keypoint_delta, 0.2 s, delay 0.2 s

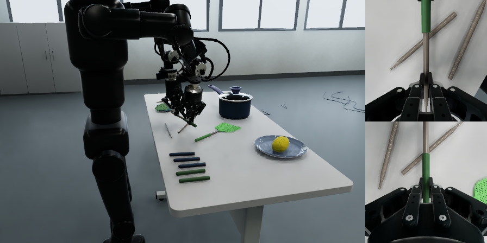R 34 455 1239, -7 96 26, 87 -7 49, 13. L -29 454 1349, 10 99 -4, -87 6 -49, 9. Camera 509, 0 35 94, 100 0 0

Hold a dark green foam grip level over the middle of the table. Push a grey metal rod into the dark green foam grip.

R501501499511499505488501492 L506499490509499503494501494
